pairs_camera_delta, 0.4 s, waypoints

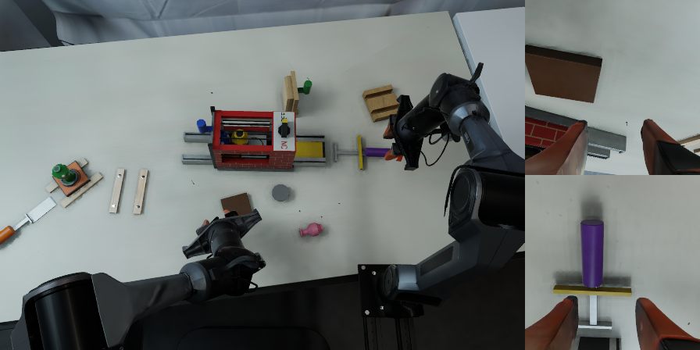R 291 -66 848, -16 32 93, -2 95 -33, 35. L -95 99 809, -24 -25 94, -88 45 -11, 35. Camera 869, 2 -33 -94

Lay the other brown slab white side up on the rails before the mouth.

R: grip=+1 | L: position x=+33 y=-3 z=+6 rotation rx=+0.2 ry=-0.4 rz=+8.5 grip=-1
